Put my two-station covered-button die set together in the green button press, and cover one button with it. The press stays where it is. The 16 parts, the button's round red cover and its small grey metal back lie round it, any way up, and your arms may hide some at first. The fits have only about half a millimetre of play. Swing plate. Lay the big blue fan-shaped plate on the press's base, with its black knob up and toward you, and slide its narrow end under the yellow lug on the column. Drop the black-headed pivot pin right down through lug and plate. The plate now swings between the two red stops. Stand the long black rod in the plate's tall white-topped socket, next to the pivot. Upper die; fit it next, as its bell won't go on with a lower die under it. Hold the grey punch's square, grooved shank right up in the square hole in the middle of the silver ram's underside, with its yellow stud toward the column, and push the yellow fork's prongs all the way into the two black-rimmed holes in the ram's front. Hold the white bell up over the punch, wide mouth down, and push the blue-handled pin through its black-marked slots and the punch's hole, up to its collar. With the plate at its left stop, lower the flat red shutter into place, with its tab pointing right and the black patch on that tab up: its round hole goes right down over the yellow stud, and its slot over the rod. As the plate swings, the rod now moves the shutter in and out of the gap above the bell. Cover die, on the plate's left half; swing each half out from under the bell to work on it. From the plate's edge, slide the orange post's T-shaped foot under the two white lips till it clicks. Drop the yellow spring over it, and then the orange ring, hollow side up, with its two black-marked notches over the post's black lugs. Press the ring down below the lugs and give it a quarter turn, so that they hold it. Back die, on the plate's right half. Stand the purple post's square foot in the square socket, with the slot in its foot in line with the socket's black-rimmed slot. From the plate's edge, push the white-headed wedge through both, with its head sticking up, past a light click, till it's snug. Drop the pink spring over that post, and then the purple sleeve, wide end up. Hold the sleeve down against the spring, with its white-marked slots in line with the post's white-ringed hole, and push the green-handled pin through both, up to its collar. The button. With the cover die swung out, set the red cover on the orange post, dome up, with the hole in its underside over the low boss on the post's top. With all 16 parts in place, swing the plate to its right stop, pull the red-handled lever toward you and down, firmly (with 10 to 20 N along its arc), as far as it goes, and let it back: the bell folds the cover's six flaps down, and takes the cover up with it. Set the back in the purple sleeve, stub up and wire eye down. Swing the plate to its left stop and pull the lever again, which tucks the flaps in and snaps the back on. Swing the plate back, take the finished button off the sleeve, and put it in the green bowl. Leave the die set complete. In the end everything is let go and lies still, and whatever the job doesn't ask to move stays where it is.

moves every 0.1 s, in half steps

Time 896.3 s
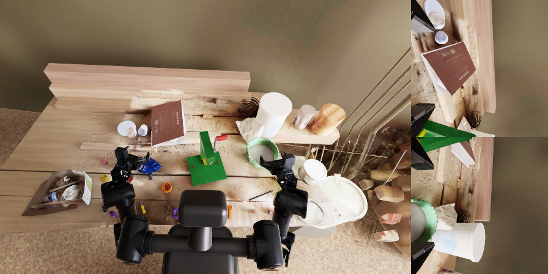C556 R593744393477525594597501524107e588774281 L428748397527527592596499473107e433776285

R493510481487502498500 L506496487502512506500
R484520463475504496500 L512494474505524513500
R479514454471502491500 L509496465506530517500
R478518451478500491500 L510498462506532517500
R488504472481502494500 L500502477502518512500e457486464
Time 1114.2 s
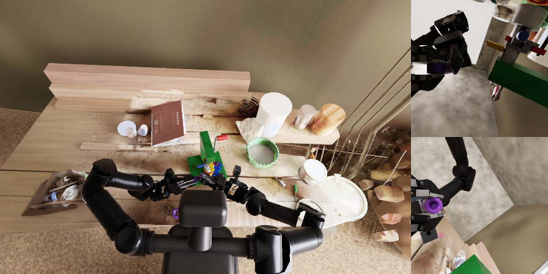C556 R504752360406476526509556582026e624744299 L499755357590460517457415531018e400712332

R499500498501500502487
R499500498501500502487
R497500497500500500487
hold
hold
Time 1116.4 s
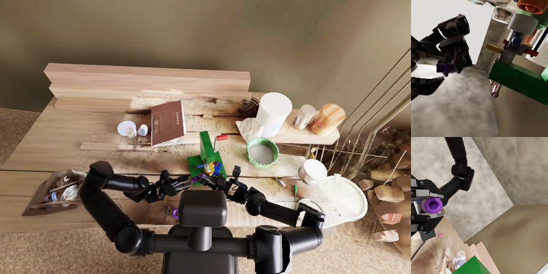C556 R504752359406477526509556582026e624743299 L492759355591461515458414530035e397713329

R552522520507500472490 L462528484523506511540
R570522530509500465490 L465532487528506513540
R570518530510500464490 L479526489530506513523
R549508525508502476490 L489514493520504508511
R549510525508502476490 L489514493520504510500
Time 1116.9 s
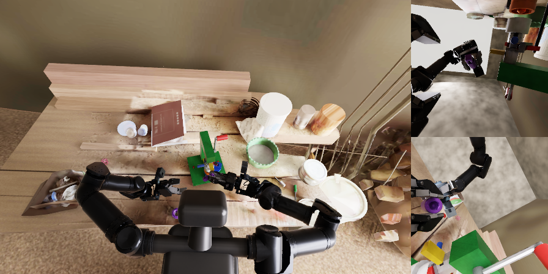C556 R517759364403501525522548585026e632730297 L487765352595467502467406512081e395713327

R559518523508500469490 L487520488528508513500
R551510524506500476490 L489514493520506510500
R550510527506500476490 L489516493520504510500
R560518525508500469490 L485522488526506512500
R552510526508502476490 L488514491518504508500
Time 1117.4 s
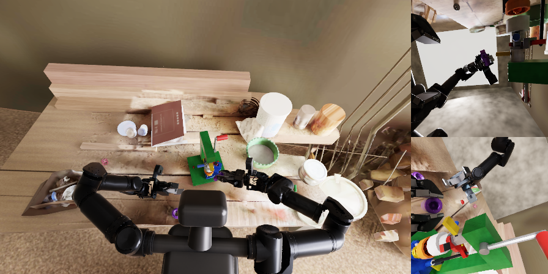C556 R530764368406523524532537587026e635722295 L484769349597477491477403493081e394711326

R550508527508502476490 L489514493520506510500
R559518528508500469490 L487520488528508513500
R550510527507502478490 L489514493520504510500
R544514533508502476490 L490514491520506508500
R548530538507500468490 L486522486527508511500
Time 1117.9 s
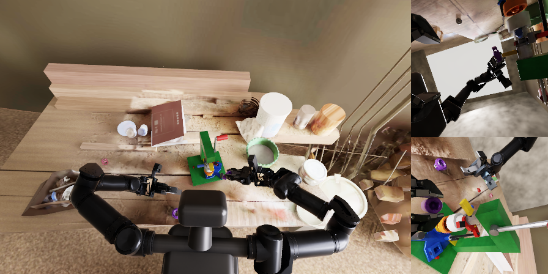C556 R541770373414543525538524589026e636718295 L482774346598489481484405474081e392710324

R534514535507502478490 L488516491520504510500
R511518541507502483490 L491512493517504507500
R504538552506500476490 L490516491520506510500
R499536556507500478490e479514552 L490516491520506510500
R486532554505500483490e475514554 L488514491520506510500
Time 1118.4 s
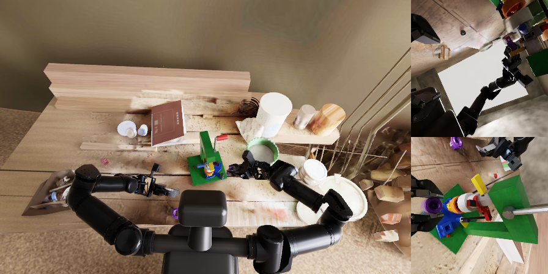C556 R544779383424558528542512590026e633721302 L479778344597501475490410458081e390708321

R475536554505500485490 L488514491522506509500
R465536557504500488490 L488514491522504509500
R477526536502500493490 L494510494513502506500
R475522537502500495490 L493510492513504506500
R472532546503500490490 L490514491518506508500
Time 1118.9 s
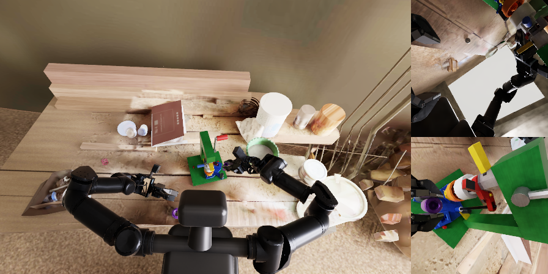C556 R538788394430565529543506590026e625726314 L477782342595512472494418444081e388707319

R461540550503500490490 L488514491520504510500
R472522536 L494510494515502505500
R474524535502500493490 L493510492515504505500
R472534546503500490490 L490516491520506510500
R463534545501500491490 L488516491522506509500
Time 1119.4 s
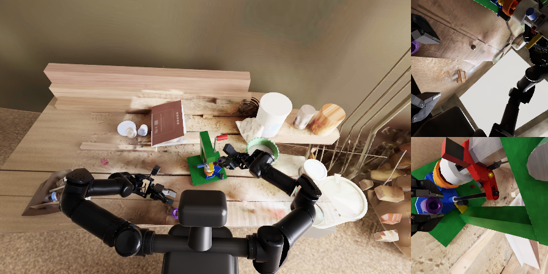C556 R530797404434569530543501590026e616731323 L475785340593524471497428431081e386706315

R480518526 L488518490526508512500
R494500513 L484522486531508514500
R503496508 L484522486533508514500
R503498503 L484522486533508514500
R503498503 L484522486533508514500
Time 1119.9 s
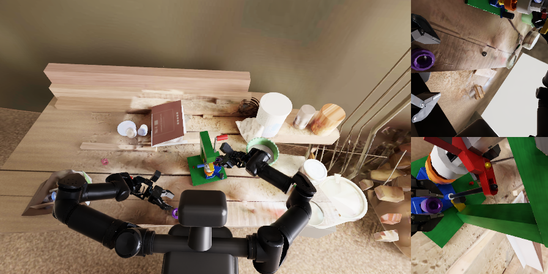C556 R528798406435570530543501590026e612732326 L471792336585546474499453412081e382705308

R503498503 L486520486535508513500
R503498503 L486522486535510513500
R503498503 L486522486533510514500
R503498503 L484522486533508514500
R503498503 L486522486533508514500
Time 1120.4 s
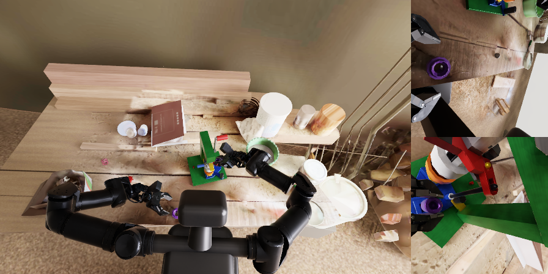C556 R528798406435570530543501590026e612732326 L466799333576564484495482402081e379706300

L488522485532508512500
L491524486532508512500
L502526489520504508500
L514522493508502504500
L516522490
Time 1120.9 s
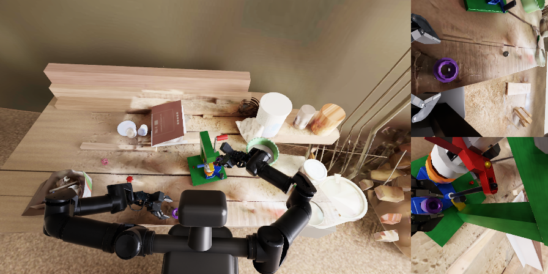C556 R529798406435570531543501590026e612732326 L467804332571570492492498400081e379707297

L512518491
L509514495501502502500
L508512497
L508512497503500501500
L508512497
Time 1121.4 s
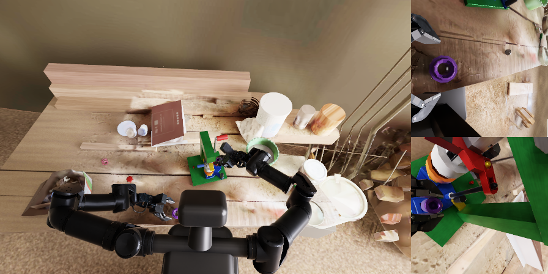C556 R529798406436570531543501590026e612732326 L470808331570571493491499400081e380707303

L507512495503502501500
L506508498
L501504497
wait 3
R500504500
R499508498
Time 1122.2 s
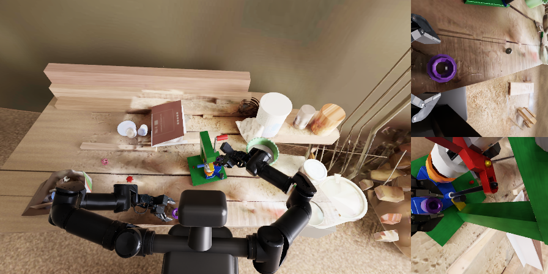C556 R529798407436570531544500590026e612732326 L470809330570571493490500400081e381707305

R499510498
R499514496
R496518495
R496520495
R498520494
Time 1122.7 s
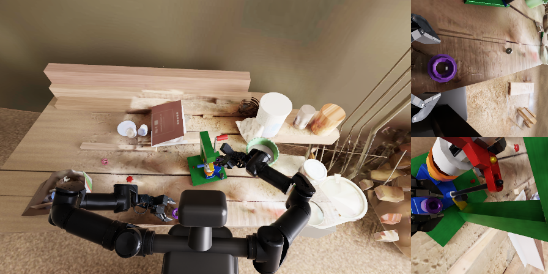C556 R529801407435570531544500590026e612733326 L470809330570571493490500400081e381707305

R501520496
R501518496
R501518496
R499520496
R499518496
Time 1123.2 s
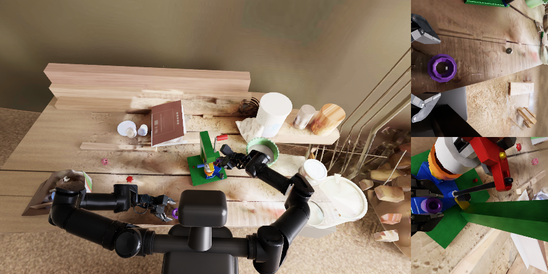C556 R529804407435570531544500590026e611735326 L470809330570571493490500400081e381707305

R501516496
R500518494497500499490
R500516494
R500512494
R500500500500500500490
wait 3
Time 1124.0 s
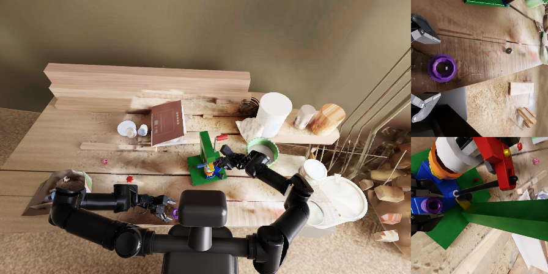C556 R529805407435570531544501590026e611735326 L470809330570571493490500400081e381707306

R499502498500500500515 L513512500
R499502498500500500515 L525526499
R520480491500500500512 L532530495
R540460481 L530530494
R536464487 L519518495
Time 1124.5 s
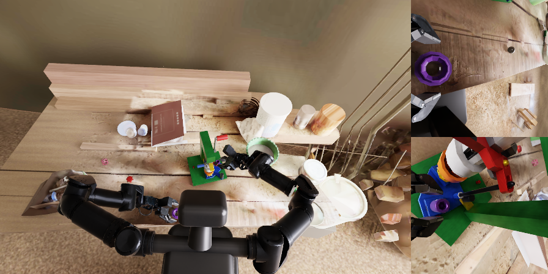C556 R534801405436570531544501590039e615732323 L476815330570571493491500400081e386709314

R541478485500504500500 L509506497498500501461
R553486476498506501500 L504500501500500500461
R564488477499506498500 L503498503500500500471
R563498475499508498500 L503498501500500500487
R564502472497508499500 L503498501500500500487
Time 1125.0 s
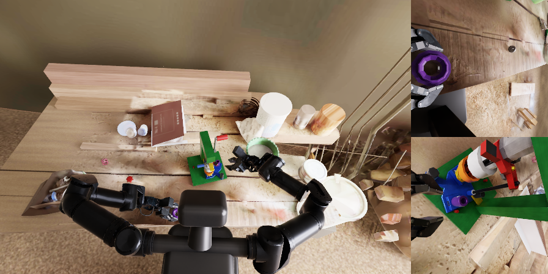C556 R547797400438571534549500587039e624728315 L476815330570571493491499400056e386710315

R572508470497510499500 L503498501502500499487
R544506482499506498500
R546508479497506499500
R553504476498508501500
R573508473497512499500
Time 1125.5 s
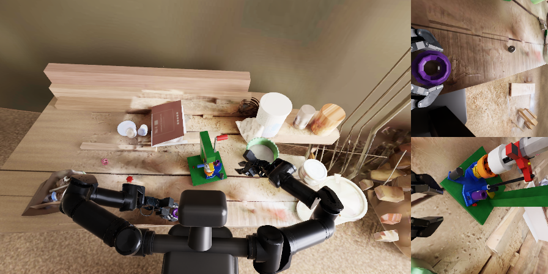C556 R564798395442572539556501583039e631723306 L476815330570571493491500400056e386709315

R546506479499506498500
R544506480497506499500 L501484504
R555506476497508499500 L503470503500498500490
R573508472497510499500 L504460505
R546506479497506499500 L503474503
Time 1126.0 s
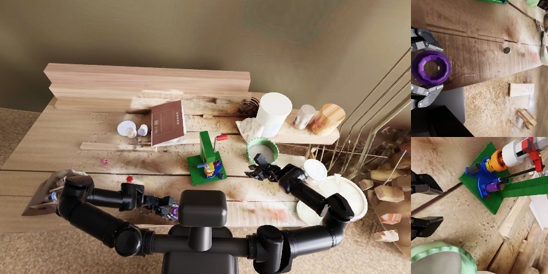C556 R576799391445572542561500579039e635719298 L477810330570571494492500400056e385708312

R545508477497506499500 L511484513500490500490
R552508475497508499500 L519490517498480501490
R572512470497510499500 L528488518499478498490
R545510477497506499500 L518492508499488498490
R549510478497508499500 L518498508500488500490
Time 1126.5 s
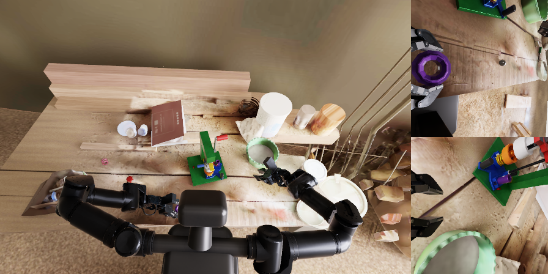C556 R589800387448573545565500576039e638715292 L481808334570571504506500400056e385708313

R557508475497508499500 L523500515500480500490
R574512469497510497500 L531498514500480500490
R548510479497508499500 L520500508498488501490
R548510479496508499500 L520500508500488500490
R557508475497508499500 L523502515500480500490
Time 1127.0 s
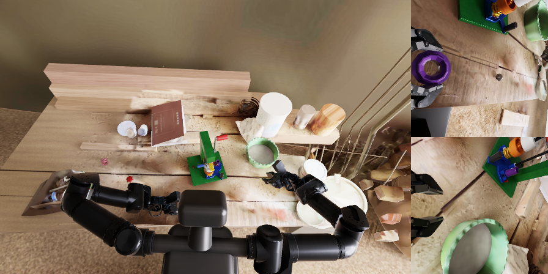C556 R602800382452574547570500571039e639711286 L486808338568571516523500403056e387709317

R575510471497510497500 L531500514497480499490
R548510479497508499500 L520500508500488500490
R548508479497508499500 L520500508500488500490
R557508475497508499500 L524500513498482501490
R576510470497510499500 L531498516500480500490
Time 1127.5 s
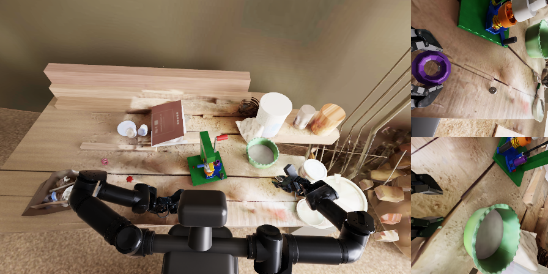C556 R618801377457575550576500565039e640707282 L492808343564571529541501409056e391713322

R548508479497508499500 L522498507499488498490
R548510479496508499500 L521500505499488498490
R549508478497508499500 L522502513500482500490
R559512476497508497500 L526500512500484500490
R548510479497508499500 L520500510499488498490
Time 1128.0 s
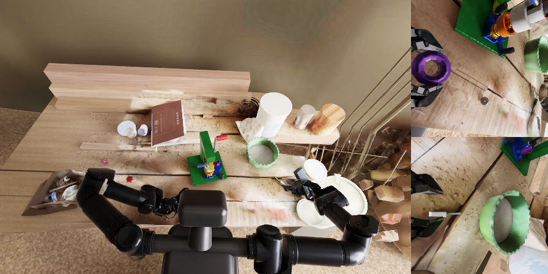C556 R630802373461576552580500560039e640705280 L497808345560571536551500414056e395716326

R527506486 L513500506499492498490
R513516495 L508510504
R506524504 L505514502500496500490
R501528504498502501500 L505516502
R499524503 L505514502
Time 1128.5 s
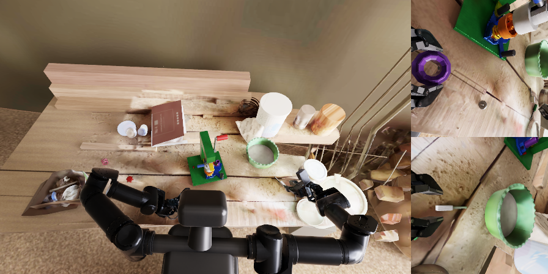C556 R633806373463576552581500558039e640707281 L498810346559571539555500416056e398719328

R499518503 L503510503498498501490
R501516502 L503508503
R501516502 L505508502500498500490
R500518500498502501500 L505510502
R500516500 L504508501500498500490
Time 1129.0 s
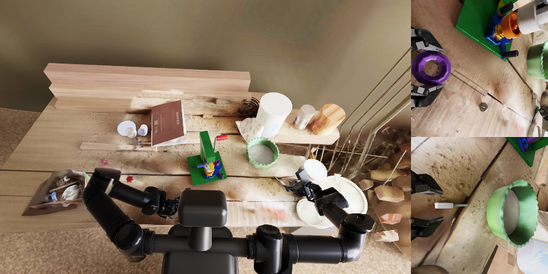C556 R634809375463576553582500558039e640710283 L499812346558571539556500417056e399720329

R499512498 L503504501
R497508497
R496506495
R497504497
R497504497
R497504497
R497504497
R497504497
R497504497
hold
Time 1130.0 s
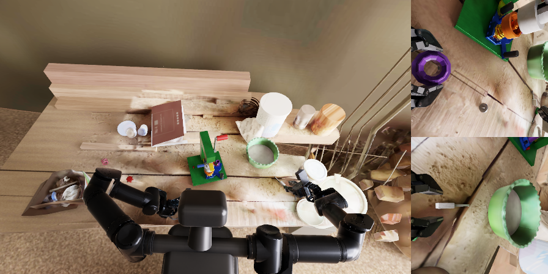C556 R634810374463577552582500557039e640711283 L499813346558571540557500418056e399721329

hold
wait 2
R495510508 L500504500
R490518514 L498508501
R490522514 L497508499
R496514508 L499506498
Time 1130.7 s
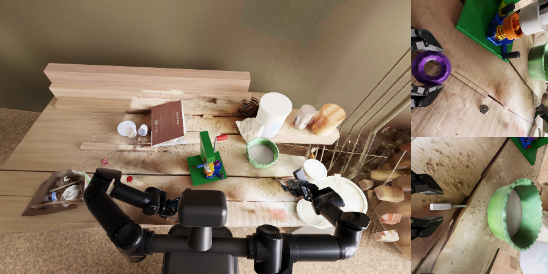C556 R632813377462576552582501557039e639713285 L499814347558571540557500418056e399721329

R498510505 L501506496
R500510506 L499506496
R498512507 L499506496
R498512507499498498500 L499506498
R498510507 L499506498
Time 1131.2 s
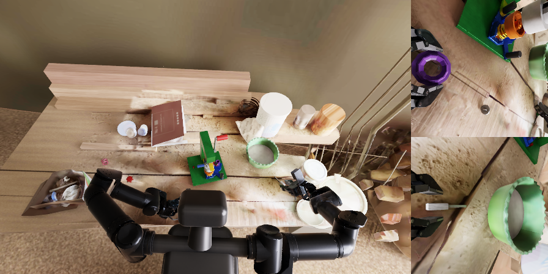C556 R631816378463577552582500558039e639715287 L499815347558571540557500418056e400722329

R498510507 L499504496
R498506507 L499504496
R501502504502500499461 L499502496500500500519
R503500501502500499461 L499502498500500500519
R504500499500500500473 L499502498500500500516
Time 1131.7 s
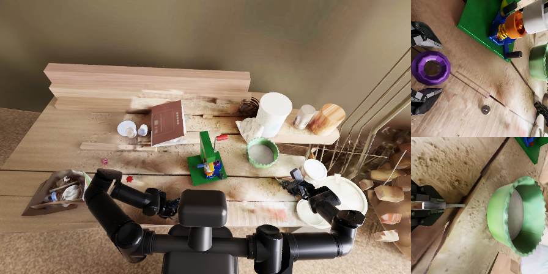C556 R630817379462576552581500558012e638716288 L499815347558571540557500418073e400722329

R504500499499500498490
R504500499499500498489
R504500499500500500489
R504500499
R504500499
hold
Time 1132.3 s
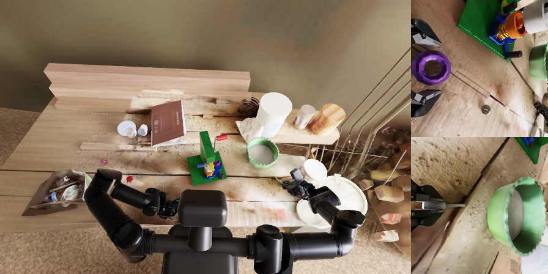C556 R630817379462576552581500558012e638716288 L499815346558571540557500418074e398721327

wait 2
R496470501499498498490 L478476487
R491440503 L457454475
R464440519503490501490 L438460493500490500488
R440462528505482502490 L431476516500482500488
R425478529503480503490 L428488524500478500491
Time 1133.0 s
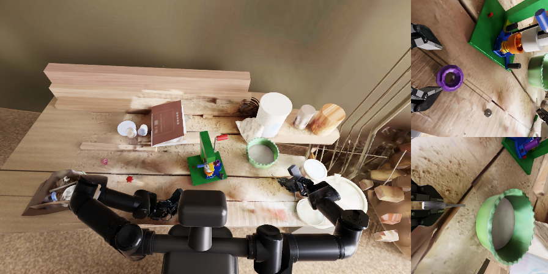C556 R622809380458577549576501565012e639713287 L486809346554571544563500422064e389716318

R451484522503488503490 L457492516500486500500
R452486521503488503490 L457496518499486498500
R442490521503484501490 L446494526499482498500
R423486528503480503490 L429498532500478500500
R444488522503486503490 L451496524500484500500
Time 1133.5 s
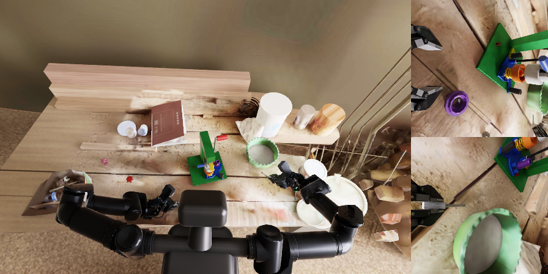C556 R607807385450575543567502574012e638716291 L472808351547571552575499434062e382713306

R447488524505486502490 L451498522500484500500
R438490522503482501490 L441496526500480500500
R423486528503480503490 L429498532500476500500
R444486522503486503490 L451496524502484499500
R446488522503486503490 L451496522502484499500
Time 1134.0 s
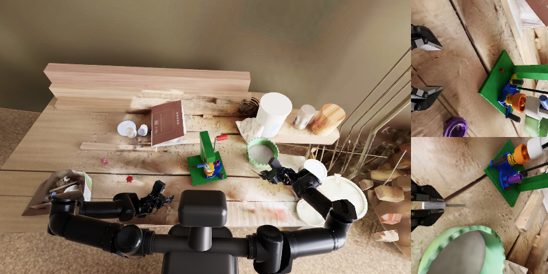C556 R595806388444574537557502582012e636719296 L460807357539571559583500445062e379712297

R439490524503482501490 L441496526500480500500
R425486529505480502490e483508542 L429498532500478500500
R449486523505488502490e488500532 L451496524500486500500
R451490522503488501490 L449496525500484500500
R441494526503484501490 L441494530502480499500
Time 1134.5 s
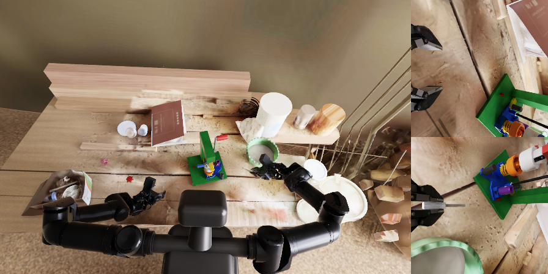C556 R581805393438572530545502589012e632721304 L445807362530571564591499459062e377711289

R424496525503480501490 L429494534503476501500
R447496519503486501490 L451494524500484500500
R449500518503486501490 L452494526502484499500
R444510522503484501490 L441494530502480499500
R426512525503480503490 L429496532500478500500
